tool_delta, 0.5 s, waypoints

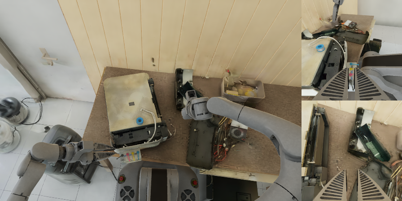R 210 1060 531, 1 92 40, 98 -8 16, 27. L -177 1045 310, 75 62 21, 23 4 -97, 14. Camera 1277, 1 87 50, 100 -1 0

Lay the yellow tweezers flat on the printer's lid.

R496565512491498527501 L498504502499500500501
